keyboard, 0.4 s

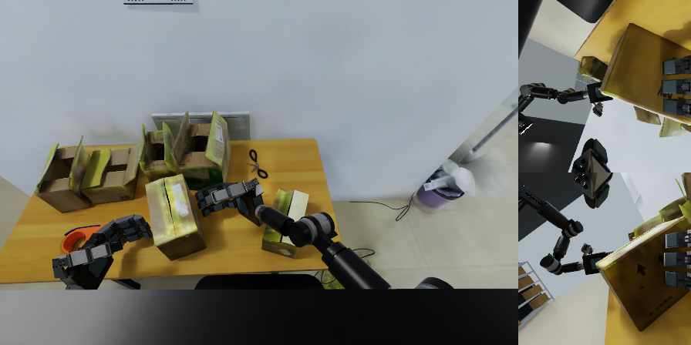R -158 661 358, -82 -22 -52, 36 -91 -18, 114, tips -110 -42 144, -161 -173 126, -135 -194 125, -108 -212 118. L -371 681 250, 97 -23 9, 15 82 55, 114, tips -110 43 144, -159 171 126, -133 193 126, -107 212 119. Base. Head 0 54. Camera 860, 0 81 58, 100 0 0

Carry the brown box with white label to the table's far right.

R> a10 f1 s4 x1 L> d10 w8 e1
